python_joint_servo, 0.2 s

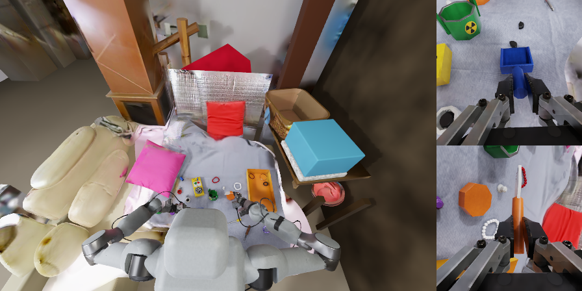R joints -29 21 -42 115 -30 -18 -15, 477 -163 151, 70 38 -60, 49 36 80, 14. L joints 48 -31 19 -90 -25 -3 46, 360 148 54, 13 -75 -65, -98 -18 0, 15. Camera -60 -49 1330, 65 2 -76, 5 -100 2
right.servo_j([-0.503, 0.359, -0.726, 2.012, -0.521, -0.307, -0.254])
right.gripper.move(0.014)
left.servo_j([0.830, -0.534, 0.333, -1.578, -0.443, -0.055, 0.802])
left.gripper.move(0.015)

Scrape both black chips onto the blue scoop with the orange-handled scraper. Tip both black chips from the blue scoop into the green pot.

right.servo_j([-0.478, 0.435, -0.791, 2.098, -0.848, -0.341, -0.447])
right.gripper.move(0.000)
left.gripper.move(0.000)
